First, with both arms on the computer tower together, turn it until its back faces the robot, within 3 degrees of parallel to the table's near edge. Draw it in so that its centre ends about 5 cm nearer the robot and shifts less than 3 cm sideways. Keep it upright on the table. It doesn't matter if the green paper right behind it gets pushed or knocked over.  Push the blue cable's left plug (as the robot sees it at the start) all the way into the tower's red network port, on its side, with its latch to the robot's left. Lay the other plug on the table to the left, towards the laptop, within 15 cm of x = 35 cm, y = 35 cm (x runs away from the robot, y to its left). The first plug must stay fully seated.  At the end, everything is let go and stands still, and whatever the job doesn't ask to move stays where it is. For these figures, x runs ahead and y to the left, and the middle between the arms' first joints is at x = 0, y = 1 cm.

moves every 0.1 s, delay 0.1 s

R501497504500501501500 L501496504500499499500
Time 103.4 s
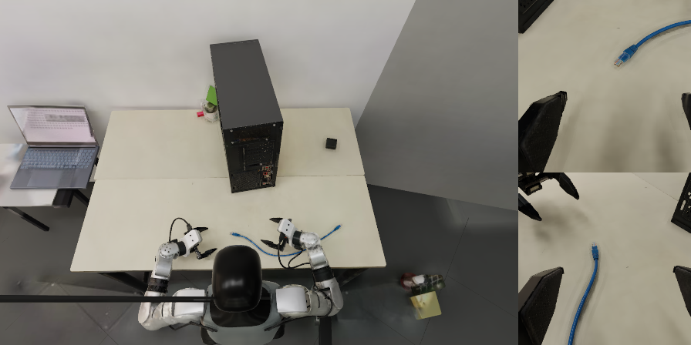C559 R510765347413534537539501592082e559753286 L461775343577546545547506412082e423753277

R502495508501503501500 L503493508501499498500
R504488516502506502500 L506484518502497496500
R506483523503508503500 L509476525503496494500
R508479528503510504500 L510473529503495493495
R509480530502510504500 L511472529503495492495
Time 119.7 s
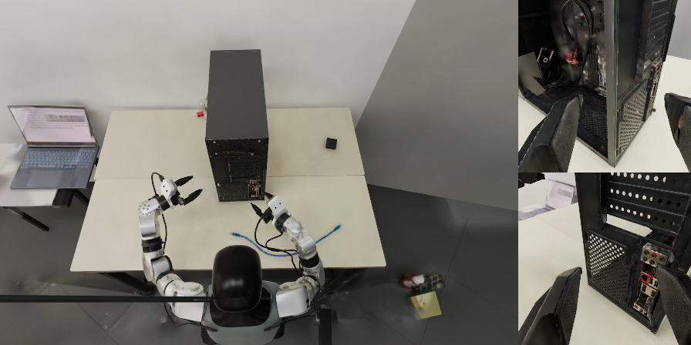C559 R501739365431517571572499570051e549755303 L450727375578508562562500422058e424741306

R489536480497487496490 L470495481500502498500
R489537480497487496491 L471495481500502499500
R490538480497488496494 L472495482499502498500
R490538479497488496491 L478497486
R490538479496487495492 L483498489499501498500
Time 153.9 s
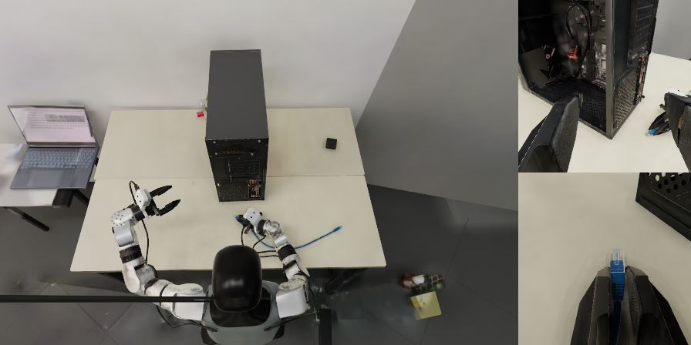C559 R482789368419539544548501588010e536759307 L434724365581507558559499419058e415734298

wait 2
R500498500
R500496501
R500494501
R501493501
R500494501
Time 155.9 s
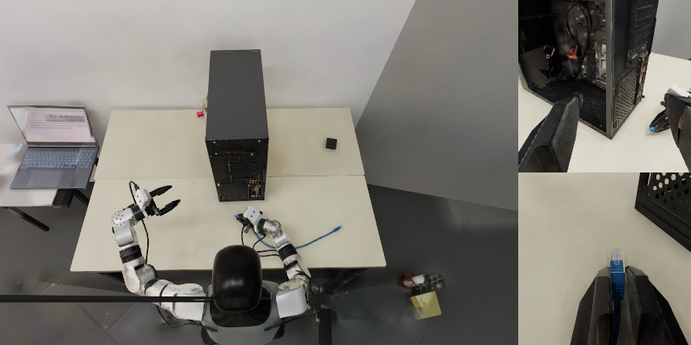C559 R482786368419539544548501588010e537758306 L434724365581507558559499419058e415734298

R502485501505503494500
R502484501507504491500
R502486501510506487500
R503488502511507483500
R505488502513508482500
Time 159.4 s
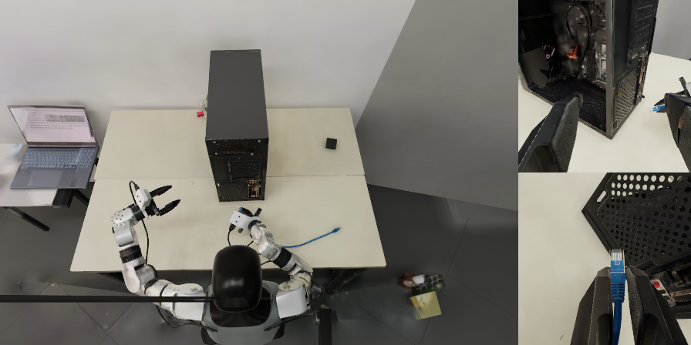C559 R486772370455547576552444565010e537757309 L434724365581507558559499419058e415734298

hold
R503495501505503493500
R504491502509506488500
R505488501512508483500
R505489500513508482500
R507489500513509482500
R507489500513509482500
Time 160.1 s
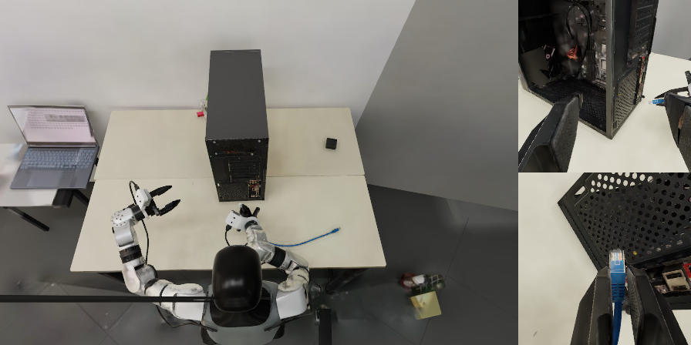C559 R488766371473541587544425549010e534755312 L434724365581507558559499419058e415734298

R507488501513509482500
R508488501513509481500
R508489501513509481500
R508489501513509481500
R509488501513509481500
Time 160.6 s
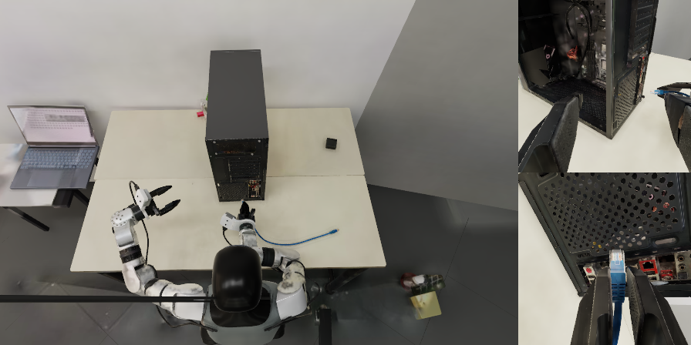C559 R490761372491529595529409531010e528752316 L434724365581507558559499419058e415734298

R509484502515509481500
R509483503515509482500
R507485503514508483500
R507490504511506486500
R507494505509505488500
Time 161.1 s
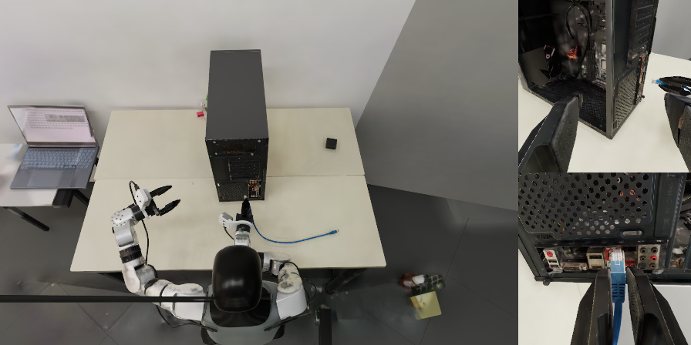C559 R493756373508511599508401511010e522755313 L434724365581507558559499419058e415734298

R506499507506502492500
R506502509504501495500e500510487
R506505510e501511486
R506503510
R504500509
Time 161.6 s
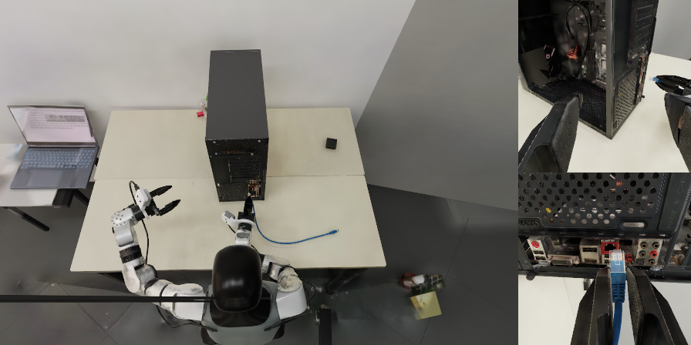C559 R496756376512505599500400505010e521757310 L434724365581507558559499419058e415734298

R501502504
R501505504
R502506504
R502506504e499505493
R502506504e499505493
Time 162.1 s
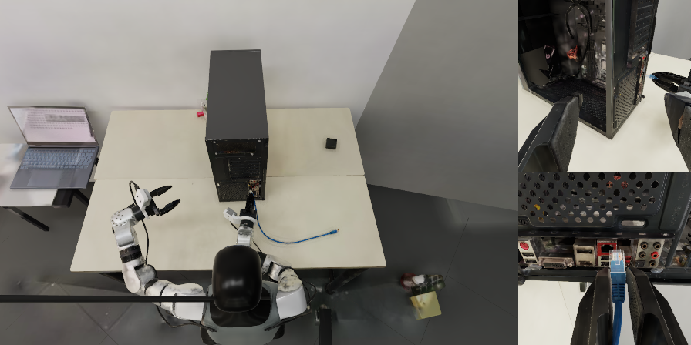C559 R497757379512503599500400503010e521758309 L434724365581507558559499419058e415734298

R502502503
R500500502
R498500500
hold
R498500499
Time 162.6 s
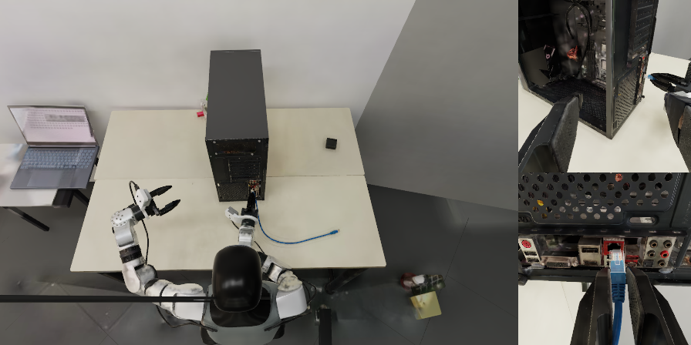C559 R498758380513504599500400504010e521759308 L434724365581507558559499419058e415734298

R497500499
R497500499
R497500499
R498500499
R497500499
R497500499
R498500499
R498500499
R498500499
R498500499
R498500499
R498500499
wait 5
R501500502
R502500504
R503500506
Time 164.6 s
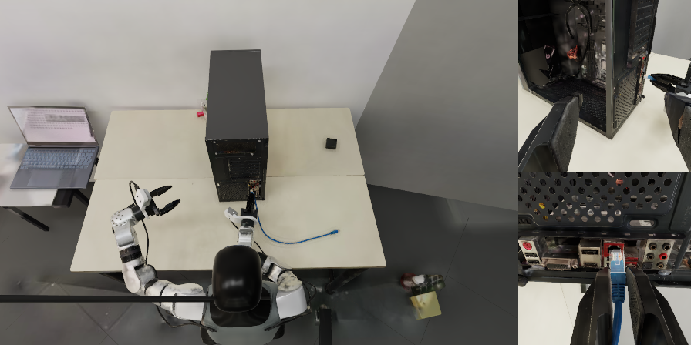C559 R498758380511503599499400503010e521759308 L434724365581507558559499419058e415734298

R505502507
R505501506
R504501504
R503500502
R502501502
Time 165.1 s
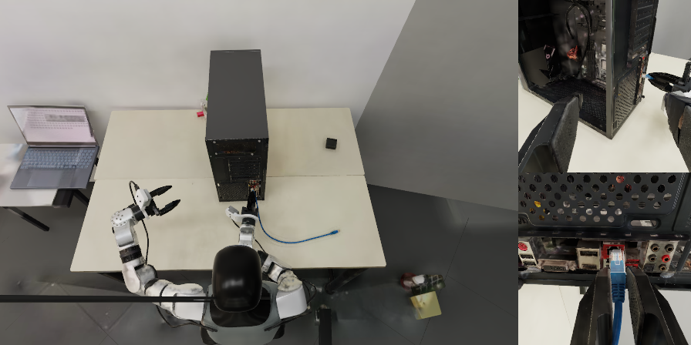C559 R498758382511503599499400503010e521758308 L434724365581507558559499419058e415734298

R502501502
R502501502
R501501501
hold
hold
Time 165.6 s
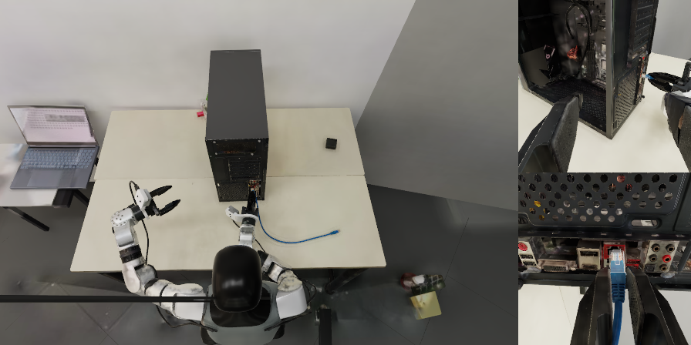C559 R498758382511503599499400503011e521758308 L434724365581507558559499419058e415734298

hold
R502500502
R503500504
R503500505
R504500505
R504500504
R503500503
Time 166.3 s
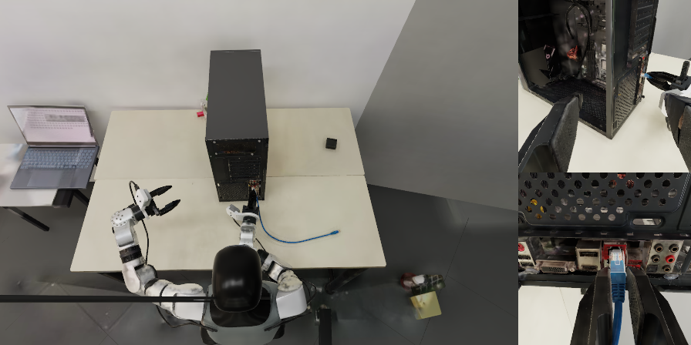C559 R499758383512504599500400504011e522758309 L434724365581507558559499419058e415734298

R503500503
R503500503
R502499504
R502499505
R502500505
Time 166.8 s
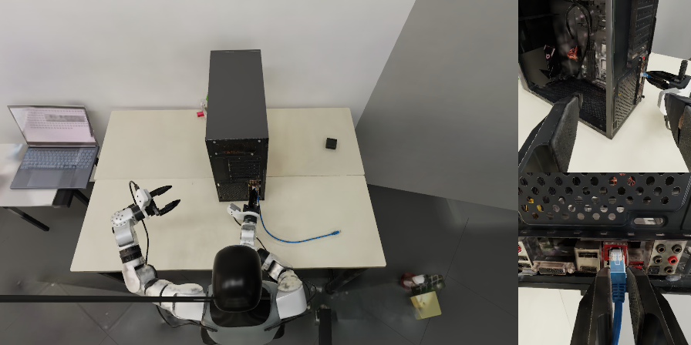C559 R500758384511503599500400503011e522758309 L434724365581507558559499419058e415734298

R500500500
hold
R500500499
hold
hold
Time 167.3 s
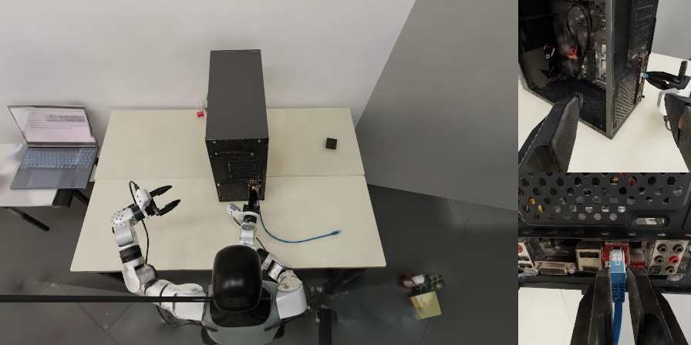C559 R500759384512504599500400504011e520758309 L434724365581507558559499419058e415734298

hold
R499499500501505499500
R499499500502510499500
R500499500502509499500e481495502 Le500500500
R501499500502504499500e493496503 Le500500500
Re501497504 Le500500500
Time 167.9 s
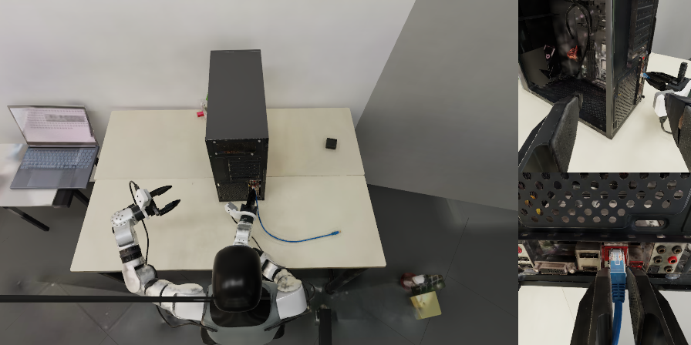C559 R499758384520502598500400502011e516757309 L434724365581507558559499419058e415734298

Re501497505 Le500500500
R499500500501506500500
R499500500501506499500e488494503 Le500500500
R501500500501505499500e492495503 Le500500500
Re501497504 Le500501500
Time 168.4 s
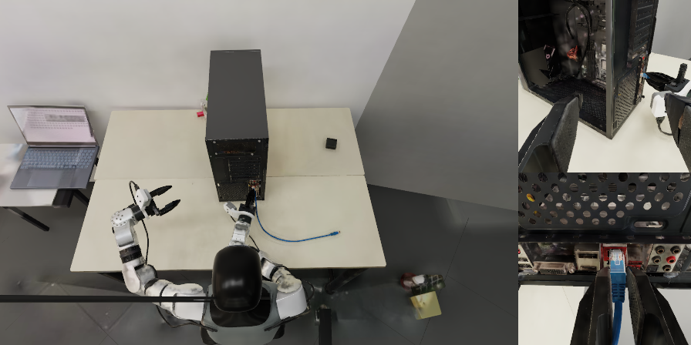C559 R499758384524501597500400501011e514755311 L434724365581507558559499419058e415734298

Re502497504 Le500500500
Re503497504 Le500500500
Re503497504 Le500500500
R499499500501505499500
R499499501501505499500
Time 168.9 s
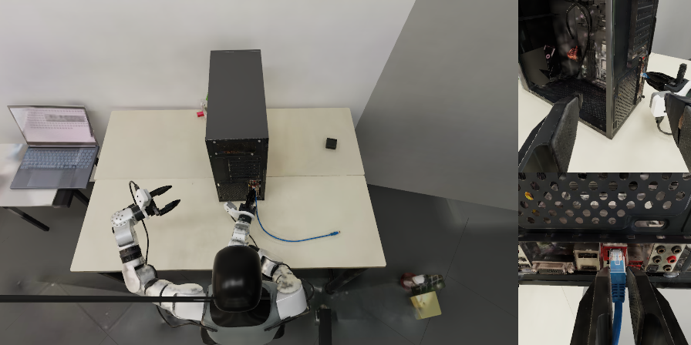C559 R499758384526501597500400501011e514753312 L434724365581507558559499419058e415734298

R501499502501504499500
R501499504
R501498504
R501498505
R500498506
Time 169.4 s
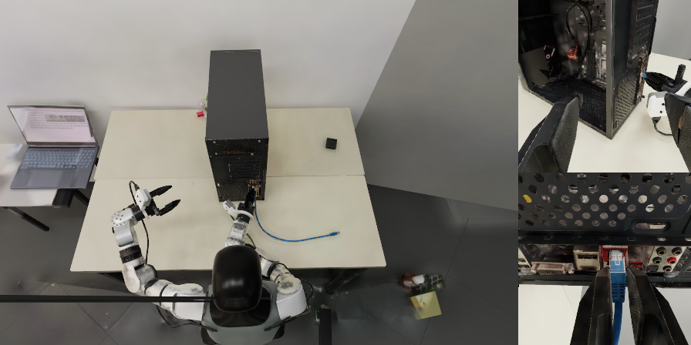C559 R499758384529500596499400500011e511752313 L434724365581507558559499419058e415734298

R500498507
R501498507
R501498506
R501498507
R501497508
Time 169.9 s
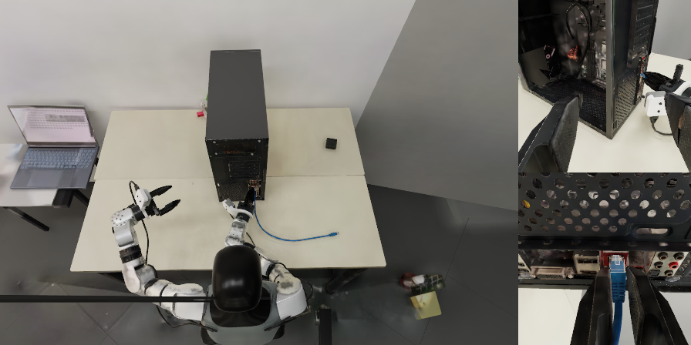C559 R498758386529500596499400501010e510751313 L434724365581507558559499419058e415734298

R502497506
R502497507
R502497508
R502497509
R502497510
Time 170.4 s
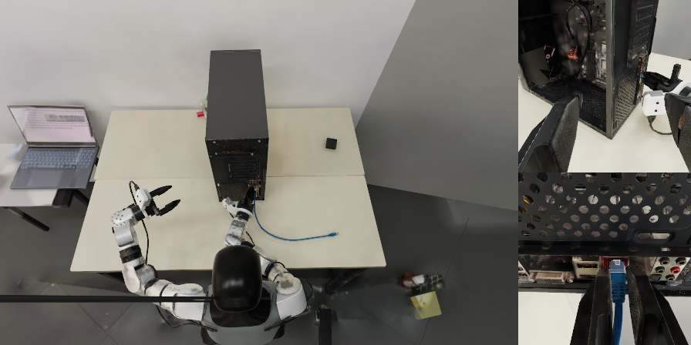C559 R498758387531500595499400501011e509750313 L434724365581507558559499419058e415734298

R500500500500500500500
R500500500
hold
hold
hold
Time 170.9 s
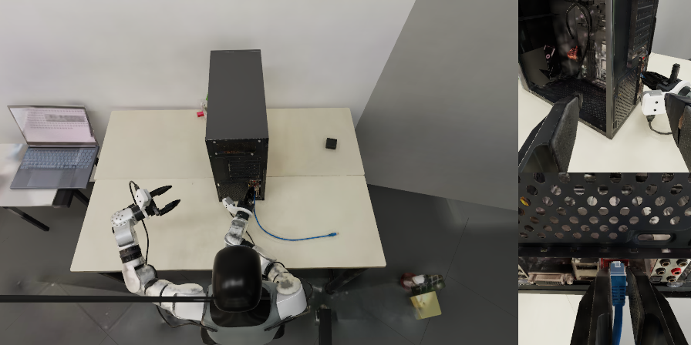C559 R498758387531500595500400500011e508750313 L434724365581507558559499419058e415734298

R500500500500500499514
R500500500500500499508
R500499500500500499523
R499498500501500500517
R499498500501500500511
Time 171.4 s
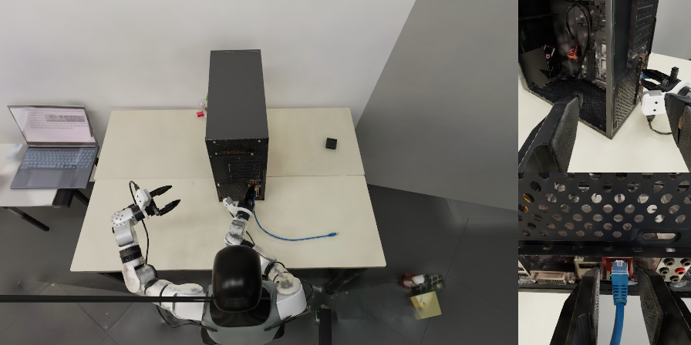C559 R499759387531501595499400501035e508750313 L434724365581507558559499419058e415734298

R498497500
R498498500
R498498500
R499499499
R499498500
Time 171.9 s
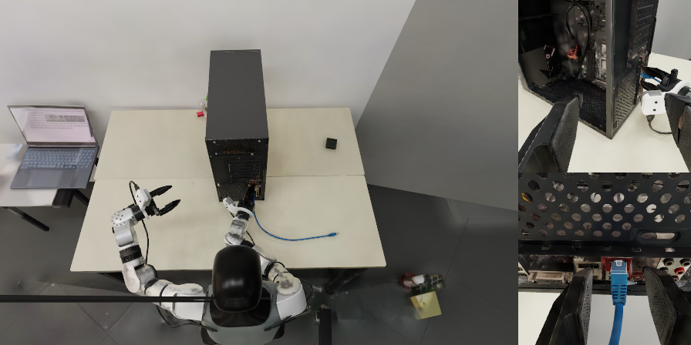C559 R499759387531501595499400501036e508750314 L434724365581507558559499419058e415734298

R498498500
hold
R499499500
R498498500
R498498500
R498499499
R498499499
R499499499
R498499500
R498499500
hold
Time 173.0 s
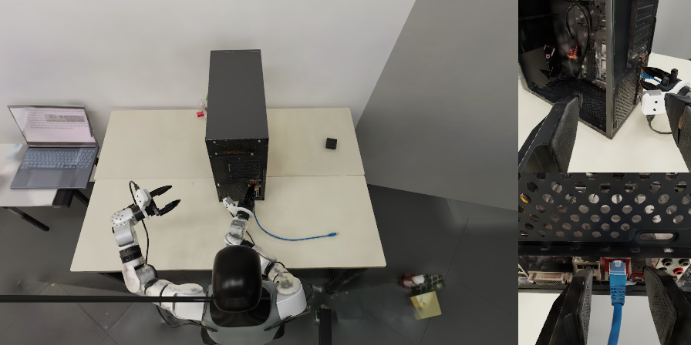C559 R499759387531500595499400501036e508750314 L434724365581507558559499419058e415734298

R499498500
R499499499
R499499499
R498499499
hold
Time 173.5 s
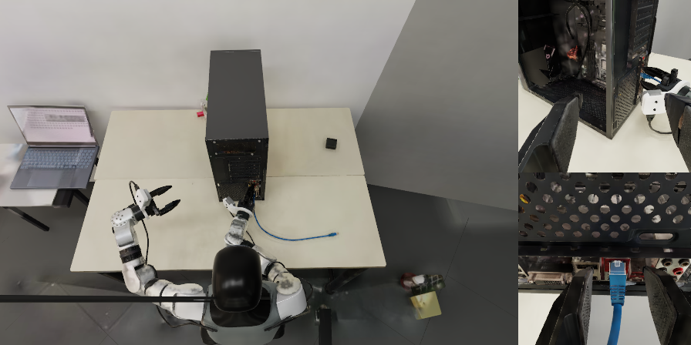C559 R499759387531500595499400501036e509750313 L434724365581507558559499419058e415734298

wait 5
R498499498500498499500
R498499498e503502500 Le500500500
R496499496500497500500
R493494494502494501500
R491489492505491502500
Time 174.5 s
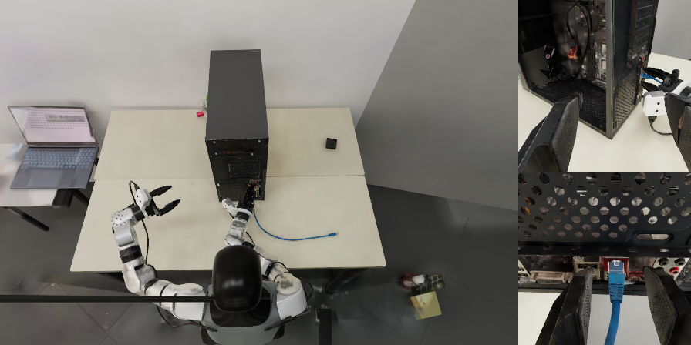C559 R498758386528500596499400501036e510751313 L434724365581507558559499419058e415734298

R490476493509487505500
R490466494512486507500
R497464495513486510500
R502469494512486512500
R515481493507488517500
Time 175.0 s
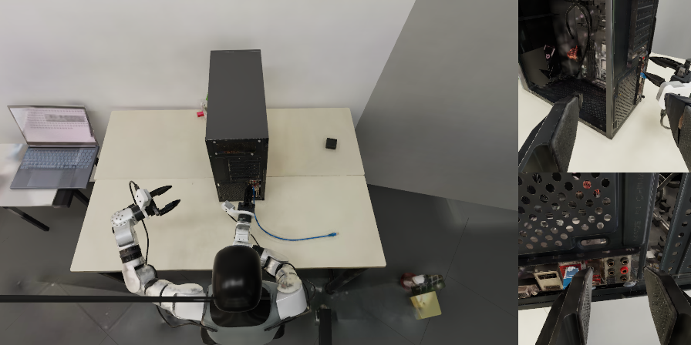C559 R496748383509487599509401486036e522755312 L434724365581507558559499419058e415734298

R525488492504490520500
R534496491501492523500
R537499491500492524500
R539499492500492525500
R539498492501492525500
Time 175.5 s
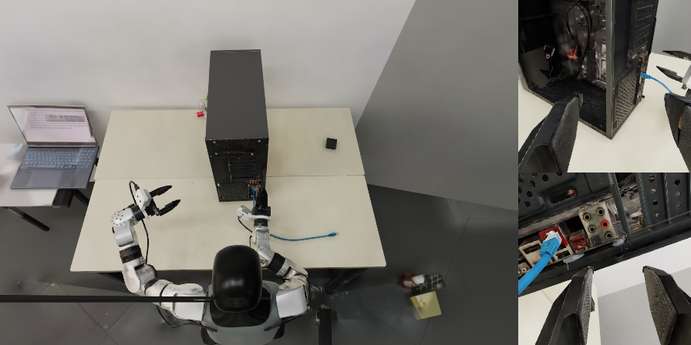C559 R508748379502488599536407489036e535760304 L434724365581507558559499419058e415734298

R539498492501492525500
R540498491501493525500
R541497491501493525500
R542497491501493525500
R542497491501492525500
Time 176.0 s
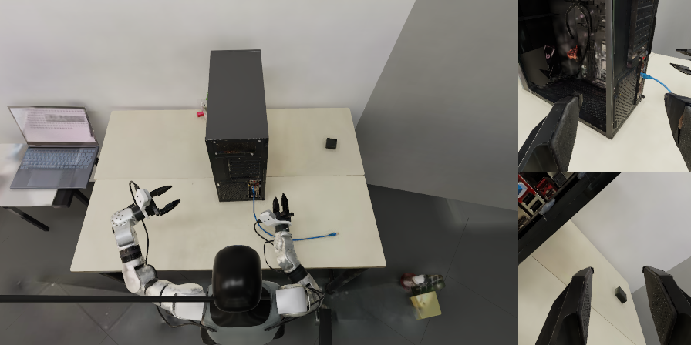C559 R526752375494491599568427497036e547761289 L434724365581507558559499419058e415734298

R543498491501492525500
R544499491501493525500
R545499490501494525500
R546499490501494524500
R547499489501495524500
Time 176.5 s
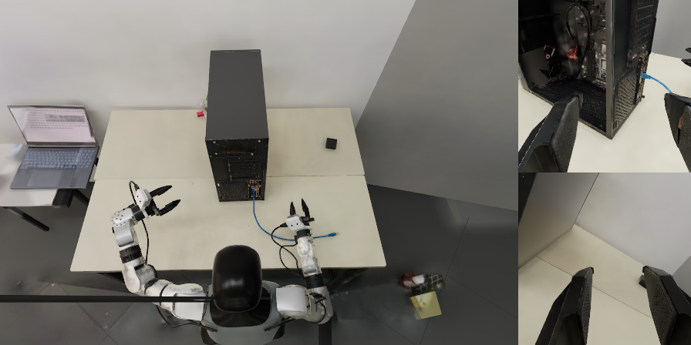C559 R540754371487491599587452508036e553759280 L434724365581507558559499419058e415734298

R542500488500499522500
R536501487498504520500
R525503487495511516500
R518505486493515513500
R512506486491518511500
